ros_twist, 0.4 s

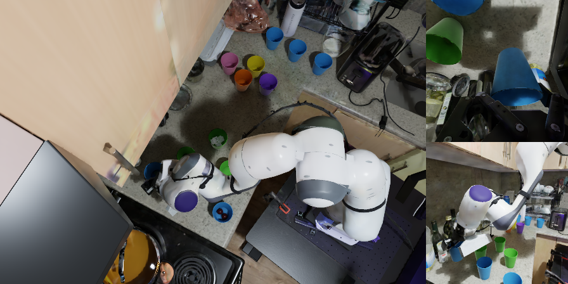R 612 319 156, 57 -7 -82, 15 99 2, 78. Camera 285 389 1424, 17 -22 -96, -79 -61 0

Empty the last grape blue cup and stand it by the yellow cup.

twist: {linear: {x: -0.002, y: -0.001, z: 0.002}, angular: {x: 0.00, y: 0.01, z: 0.00}}
gripper: {position: 0.038}
